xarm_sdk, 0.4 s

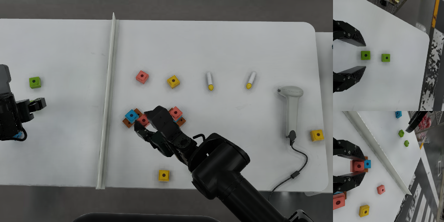R 436 52 82, 55 54 -64, 70 -71 0, 31. L 482 404 75, 47 12 -87, 24 -97 0, 55. Camera 116 -23 1155, 31 1 -95, 2 -100 0
right.set_servo_cartesian([435.5, 52.1, 81.6, 179.9, -50.1, 44.6])
right.set_gripper_position(268)
left.set_servo_cartesian([482.4, 404.2, 74.8, -179.9, -29.2, 13.5])
left.set_gripper_position(476)

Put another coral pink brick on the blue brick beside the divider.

right.set_servo_cartesian([434.7, 61.7, 81.4, 180.1, -50.1, 45.2])
right.set_gripper_position(162)
left.set_servo_cartesian([483.4, 408.5, 72.3, -179.9, -29.7, 14.5])
left.set_gripper_position(486)
